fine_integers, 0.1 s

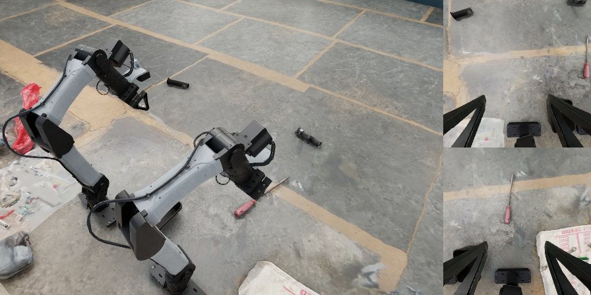R 273 -248 271, 42 0 -91, -3 -100 -2, 89. L 273 255 310, 46 -1 -89, 0 -100 2, 98. Camera -164 -534 937, 53 47 -71, 67 -75 0
27279,-24784,27125,-30604,499,-6662,8916,27311,25472,31006,30368,29,7408,9820

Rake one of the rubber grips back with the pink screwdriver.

27760,-21635,21578,-30638,1346,-7591,7338,27311,25472,31006,30368,29,7408,9820
